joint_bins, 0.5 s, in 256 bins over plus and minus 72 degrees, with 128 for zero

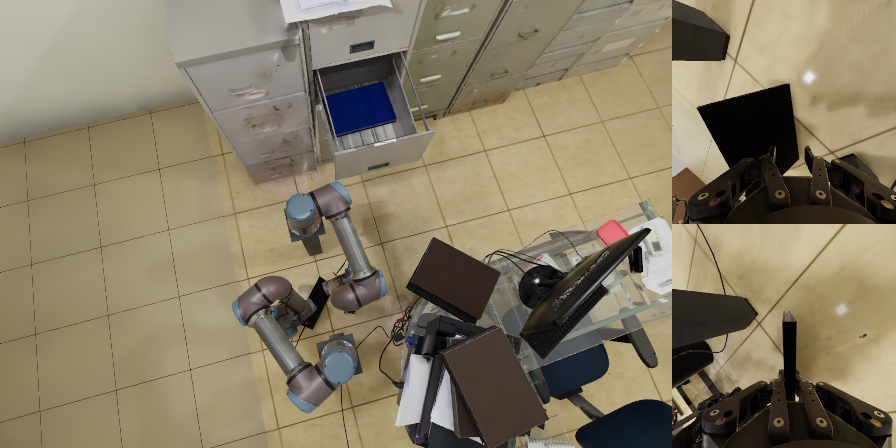R joints 206 17 96 -184 -114 71, -140 -65 188, 50 -7 -86, -65 63 -43, 18. L joints 10 21 84 -189 -125 59, 46 -70 179, -58 -2 -81, 56 -74 -38, 50. Camera 39 -107 2306, 6 23 -97, 97 -26 0

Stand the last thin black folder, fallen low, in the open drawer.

122 131 136 105 135 144 0 127 128 145 100 131 156 144
